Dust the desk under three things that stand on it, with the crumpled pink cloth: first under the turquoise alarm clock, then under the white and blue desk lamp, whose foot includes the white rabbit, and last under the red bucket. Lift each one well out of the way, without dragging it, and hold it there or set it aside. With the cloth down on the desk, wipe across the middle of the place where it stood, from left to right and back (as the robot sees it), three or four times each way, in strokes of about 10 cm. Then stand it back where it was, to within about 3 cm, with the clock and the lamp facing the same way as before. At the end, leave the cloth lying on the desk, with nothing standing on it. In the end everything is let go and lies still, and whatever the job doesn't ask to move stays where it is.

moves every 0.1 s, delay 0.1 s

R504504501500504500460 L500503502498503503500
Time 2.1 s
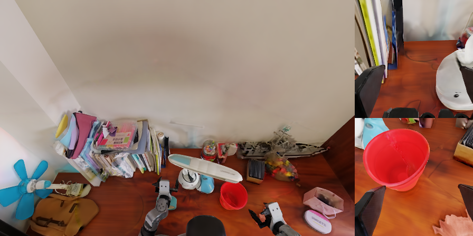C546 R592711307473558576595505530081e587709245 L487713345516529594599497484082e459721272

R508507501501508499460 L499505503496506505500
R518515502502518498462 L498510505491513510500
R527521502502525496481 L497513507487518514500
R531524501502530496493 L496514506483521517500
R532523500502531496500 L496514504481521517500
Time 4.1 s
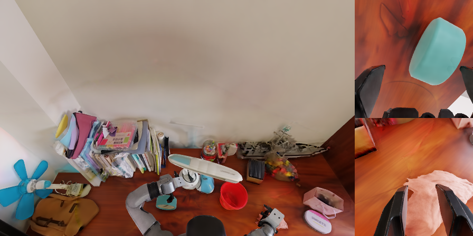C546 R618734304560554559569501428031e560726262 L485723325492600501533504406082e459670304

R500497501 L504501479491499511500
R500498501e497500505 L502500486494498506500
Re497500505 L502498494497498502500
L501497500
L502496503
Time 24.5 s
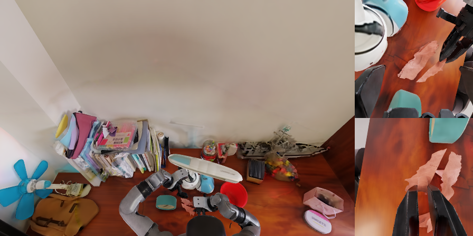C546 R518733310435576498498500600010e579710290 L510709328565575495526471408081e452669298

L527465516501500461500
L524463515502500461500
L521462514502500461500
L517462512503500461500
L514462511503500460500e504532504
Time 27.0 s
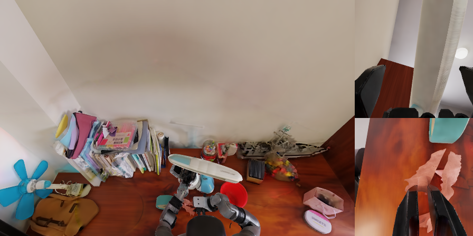C546 R518733310435576498498500600010e579710290 L516662336517401501468494405081e486718297

L503498496
L502499497
hold
hold
hold
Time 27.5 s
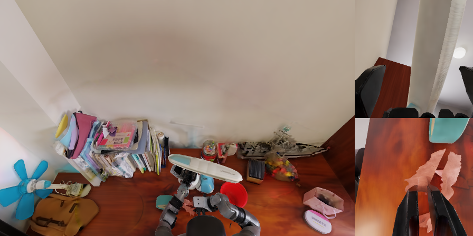C546 R518733310435576498498500600010e579710290 L517661335517401499467495406081e486717298

hold
L500494499503501498500
L500489497505501496500
L499478495510502493500
L497470493514503490500
L497469494513503491500e522483513
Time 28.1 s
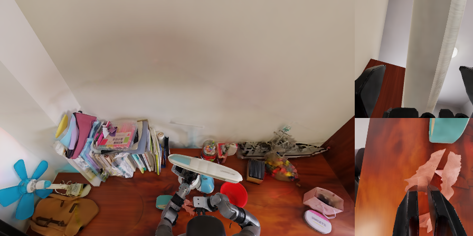C546 R518733310435576498498500600010e579710290 L517656333512401489464506407081e488715300

L497475496509502493500e521486508
L498483498505500496500
L499488498504499498500
L500494499502500499460
L501497499501500500460
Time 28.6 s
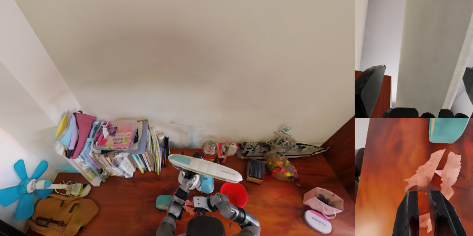C546 R518733310435576498498500600010e579710290 L516647331503403477463520409067e494710304

L501499500501500500460
L501499499501500500460
L501499499501500500460
L501499499501500500460
L501499499501500500460
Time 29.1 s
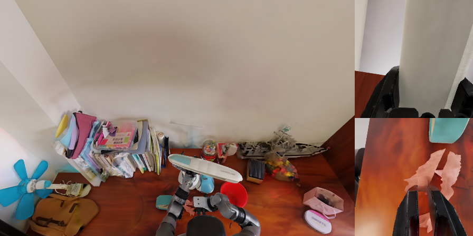C546 R518733310435576498498500600010e579710290 L516646332503403478463520409041e494709305

hold
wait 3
L500497499
L500494499
L500485499
L499477499
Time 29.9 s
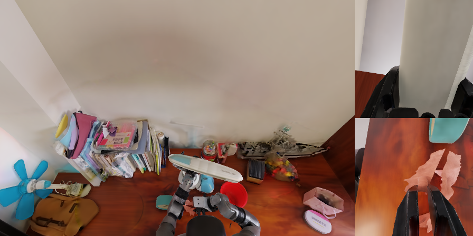C546 R518733310435576498498500600010e579710290 L517646332504402479463518409041e495708305

L496466496501498499490
L491459493502497498490
L482454488502492497490e500487508
L474452484502488497490e496488508
L467454480503485498490
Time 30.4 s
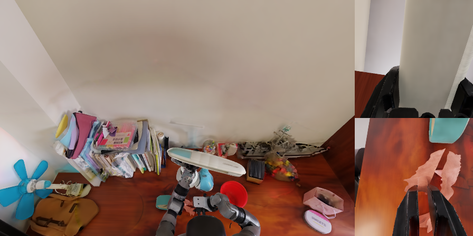C546 R518733310435576498498500600010e579710290 L515632332506402480468517407041e494704308

L464456477503485499490
L460461475503485498490
L459464475502485498490
L457468474502485498490
L455470475502485498490
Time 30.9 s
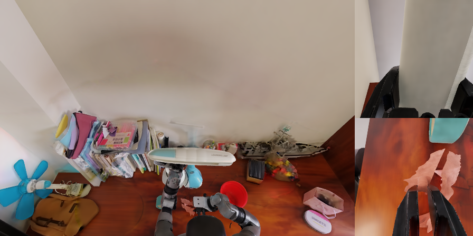C546 R518733310435576498498500600010e579710290 L501615324512403481491518402041e485700311

L452472476502485498490
L451474478502485498490
R499500510500501497491 L450477478501486498490
R497500520499503495491 L451478479501486498490
R494501540497507489491 L455481480501488498490e478485496
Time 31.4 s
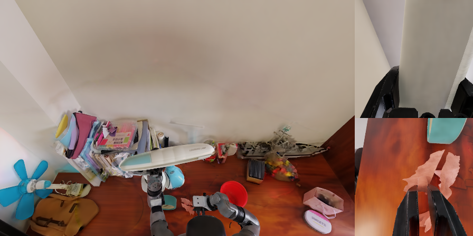C546 R517732313436577500498499600010e576708294 L480604314518403484519519404041e471693311

R492501555495512484491 L459483482501489498490e483485496
R493503553495514482491 L470488489500492498490
R497507541495514484491 L479492496498494499490
R498508534496513486491 L488495499498498499490
R497505534497512487491 L493497501
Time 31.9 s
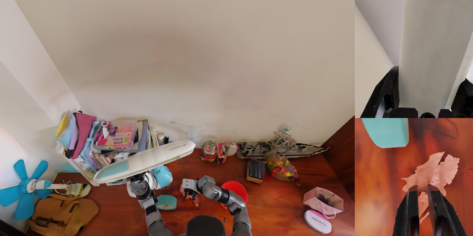C546 R512732333455589504513502599010e562699307 L469599307519403483531522408041e465689309

R497517531498513486491 L496497502e505498503
R498530528499514486491 L497498502e507498504
R500536518500510491491 L497498502
R504534512501506495491 L498498503
R505525507502502498491 L498499502
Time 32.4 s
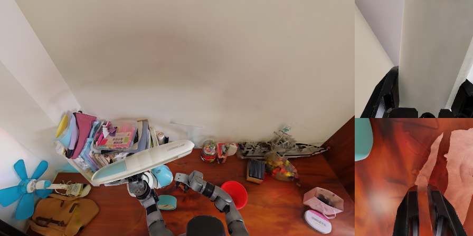C546 R510742341470595506528503596009e550696309 L468599307519403483530522407041e466688310

R501516505 L498499502
R500508503
R502506501
R503505499
R503505499
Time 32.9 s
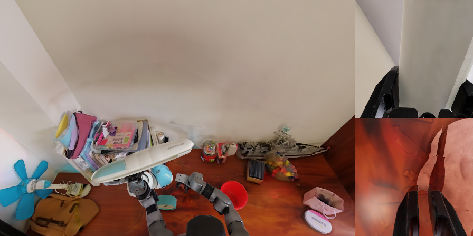C546 R510746343470595508528500596009e550699308 L468598308519403485531521407041e465688310

R503505499
R502505498
R502505498
R503505498
R503505498
R503505498
R502505498
R502505498
R503505498
R520504497
R537502496
R554502494
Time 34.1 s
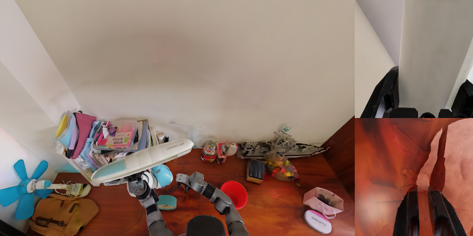C546 R513746343469595509527499596009e553699307 L468598308518403485531520407041e466688310

R564503493
R558503492
R548502491
R510502494
R478502497
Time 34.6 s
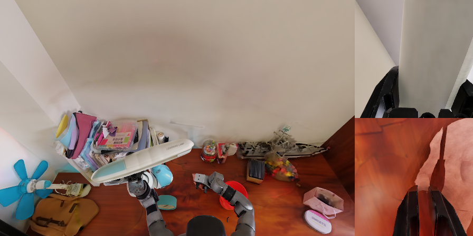C546 R539746343472595510528498596009e569700304 L468598308518403485531520407041e466688310

R450503499
R440503500
R447504501498503499491
R457503503499503498491
R496503502499503498491
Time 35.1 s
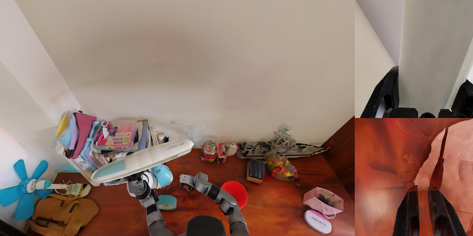C546 R514746342469595508526501596009e557700307 L468598308518403485531520407041e466688310

R528503501
R554502498
R561502494
R560502494
R547501492
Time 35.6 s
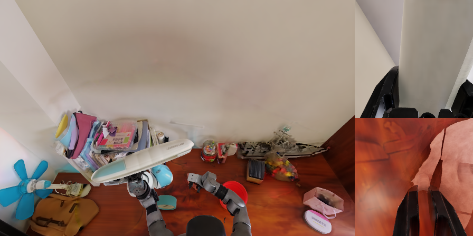C546 R533747343471595510528498596009e565700306 L468598308518403485531520407041e466688310

R510502495
R477502497
R450502500
R441502500
R447503502499503498491
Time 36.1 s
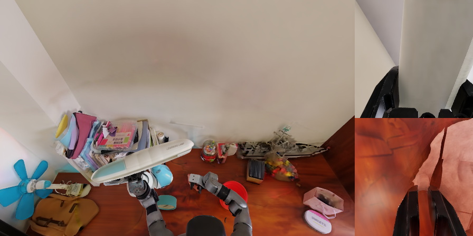C546 R522746342469595508526501597009e565700306 L468598308518403485531520407041e466688310

R456503503499503498491
R496503503499503498491
R528503501
R556502499e547510491
R561501494e552508485
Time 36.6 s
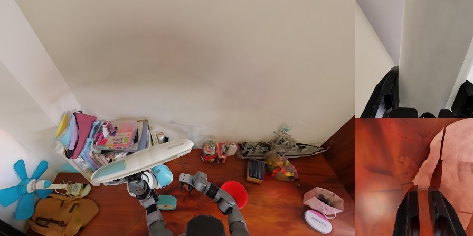C546 R520747342469595507527501596009e558700307 L468598308518403485531520407041e466688310

R560501495
R554501496
R512501498
R478501499
R451502501
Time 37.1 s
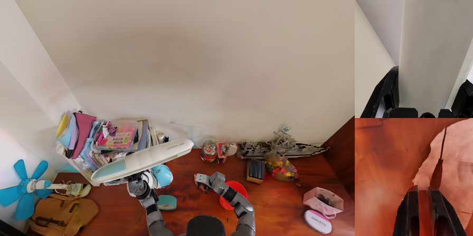C546 R536747342471595508528500596009e571701303 L468598308518403485531520407041e466688310

R440502501
R446503502
R456503503500503498491
R494503501
R527503501
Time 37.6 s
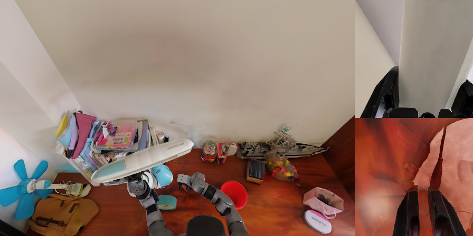C546 R511747342469595508527501596009e555701307 L468598308518403485531520407041e466688310

R554501498
R562501495
R560502495
R550501494
R527501494
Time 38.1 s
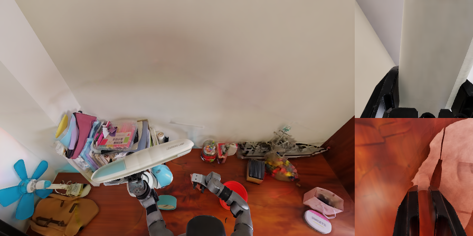C546 R537747343471595510527499596009e570701304 L468598308518403485531520407041e466688310

R513501497
R501502497
R501501497
R501501497
R501501497
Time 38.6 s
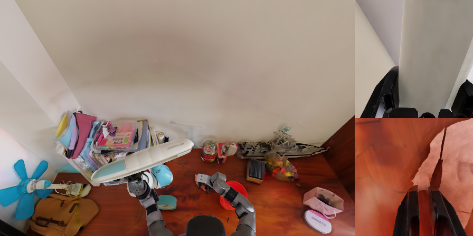C546 R540747342471595510528499596009e574701302 L468598308518403485531520407041e466688310

R501501498
R500501498
hold
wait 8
R500495500
R500488500
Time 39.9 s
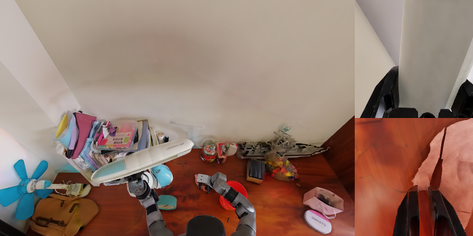C546 R540747342470595508528500596009e575700302 L468598308518403485531520407041e466688310

R500472501 L504502502500502500490
R501457505 L508504504500503500490
R509447518506499505491 L518510507500507500490
R517446526507499510491 L527515510500510500490
R522461528508499512491 L537522514500513500490e534520506
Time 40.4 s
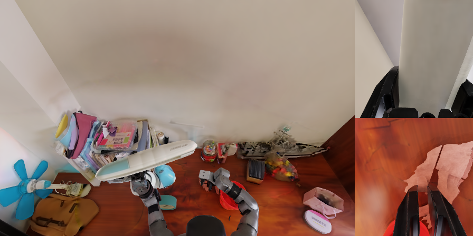C546 R544732344467594507529503596009e578694303 L472601311516403484523519405041e471691311

R523475526508498510491 L542524514501514501490e538522503
R525484524509498509491e512488495 L546527514502516501490
R526486524509498508491e509488496 L545526512503515501490
R535481520511500508491 L544528513502516501490
R544475518513501509491 L544528515501516501490
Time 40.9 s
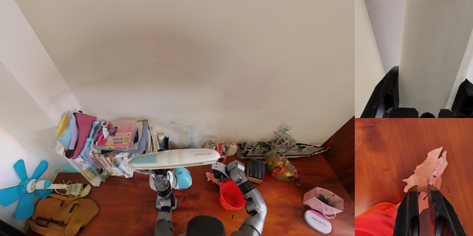C546 R556727352454588513528500596009e584689301 L491613319511402481498519402041e487700311

R540472513512501507491 L542530518502516501490
R527476509510500505491 L538531520502516500490
R513483506507500502491 L533535521503516500490
R505488505505500501491 L530538522502517500490
R501491505504500501491 L522540516503515500490
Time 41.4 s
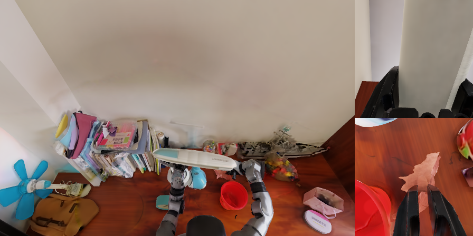C546 R568722354449583521530494595009e587686298 L507628331506402480475518405041e496705307

R501491505503500500491e502491500 L516541510503514499490
R501492505503500500491e502490500 L508535502503509499490
R501492505503500500491 L503527496503506498490
R499496503 L500518492504503499490
R500496503 L500513491504502499490
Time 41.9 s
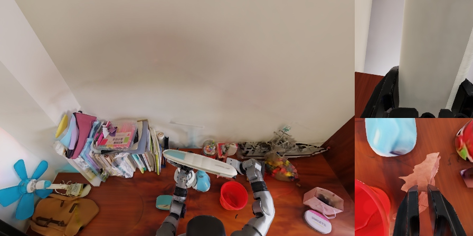C546 R568721355449583522530493595009e588684298 L510643335504402480465517408041e497708305

R500496502 L506509490504502499490
R500497501 L510506490503502499490
L514504491503502499490
L516503492
L514503493
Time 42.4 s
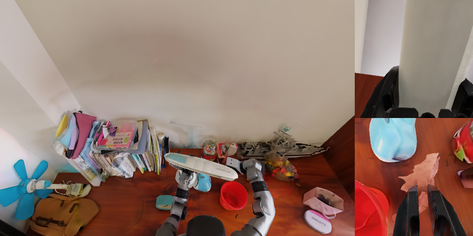C546 R568720355449583523530492595009e588684298 L513646333502403478465520408041e498710303

Re502494499 L511503493
Re502494499 L508504494
L506504495
R499502500 L506504495501502501540
R501501500 L505504496501502501540
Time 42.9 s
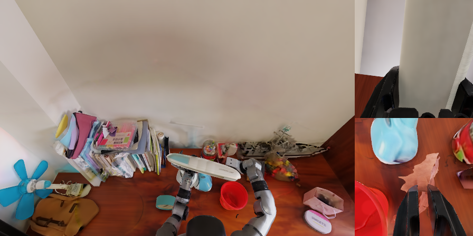C546 R567719355449583523529492595009e588682298 L515646332502403476466522409044e500709303

L504503498499502501534
L502503499499502501514
L502502499
hold
hold
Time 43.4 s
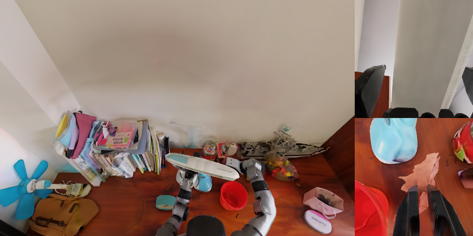C546 R568720355449583523530492595009e588682298 L516647331502403475463522410080e500710302

hold
hold
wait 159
L496506503497499501500
L492511507494499503500
L484522514489498507500
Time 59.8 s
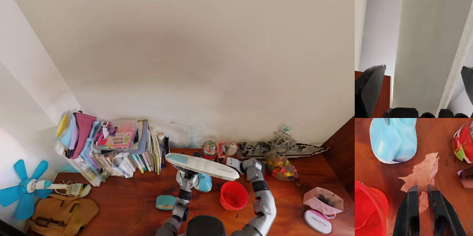C546 R568719355449583523530492595009e588682298 L515648332503402478464519409080e499711302

L479530519486498509500
L480535517489497515469
L484534513494498520469
L497528503504498527482
L510525496509500530500
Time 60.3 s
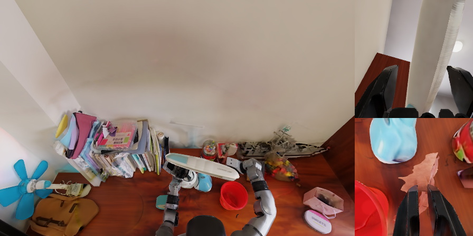C546 R568719355449583523530492595009e588682298 L508664339531405493467496406050e486717298

L521524489513500532500
L526524485515500532500
L530526483516501532500
L531527482516500531500
L533528481517501531500
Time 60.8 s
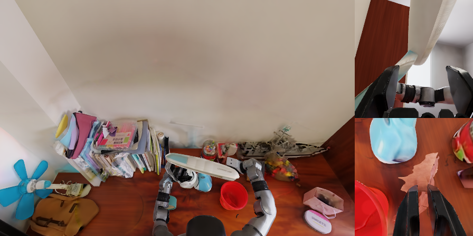C546 R568719355449583523530492595009e588682298 L519674334569431478467497406050e477714300

L534528481518501531500
L535529482518500531500
L535530482518500531500
L535532483518500531500
L535533484519501531500
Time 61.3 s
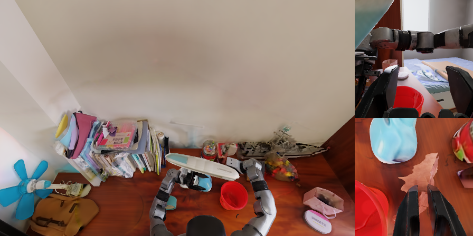C546 R568719355449583523530492595009e588682298 L537690324591484462463504407050e474710303

L534534485518501531500e502481514
L533534486519500530500e506478515
L532536486518500530500
L532535487518500529500
L531534489518499529500
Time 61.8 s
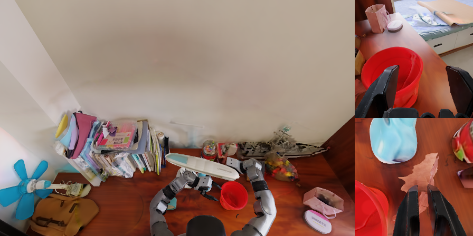C546 R568719355449583523530492595009e588682298 L553706315584539461454510411050e478701309

L529533490518498529500
L520526495514497523500
L513518499511496516500
L506508505505496508500
L503499506502497502500
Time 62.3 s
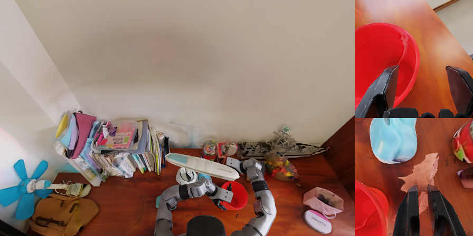C546 R568719355449583523530492595009e588682298 L562718310564571471449511414050e490694313

L502494507501497498500
L502493506500498497500
L502492506500498497500
L502492506500498497500
L502492505500498497500
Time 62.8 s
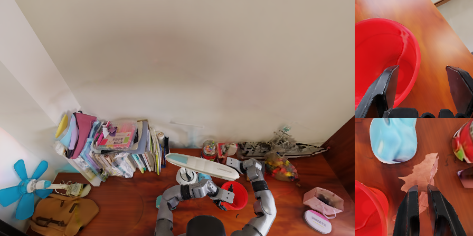C546 R568719355449583523530492595009e588682298 L562718311564572472450510414050e491694313

L501495504
L501497503
hold
hold
hold
